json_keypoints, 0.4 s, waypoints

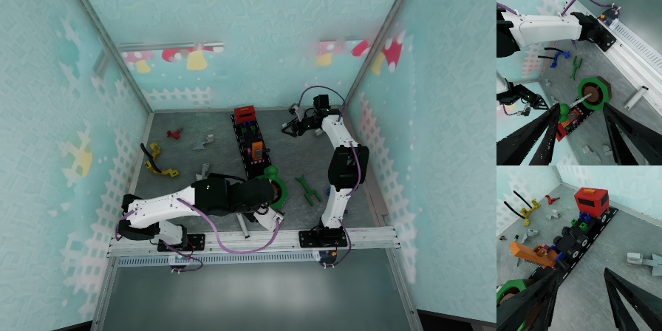R 477 -180 168, 31 72 -62, 77 -57 -28, 61. L 68 -57 310, 24 -58 -78, -60 54 -59, 58. Camera -148 6 953, 48 0 -88, -2 -100 -1
{"right": {"points": [439.2, -266.5, 242.5, 445.8, -156.8, 179.7, 507.7, -203.0, 157.0]}, "left": {"points": [38.7, 12.5, 403.6, 44.1, -36.2, 287.3, 91.5, -78.3, 333.5]}}

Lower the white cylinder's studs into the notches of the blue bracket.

{"right": {"points": [439.2, -266.6, 242.4, 446.0, -156.9, 179.7, 507.7, -203.1, 157.0]}, "left": {"points": [-31.4, 25.9, 277.2, -6.8, 23.8, 153.2, 20.7, -43.6, 185.3]}}
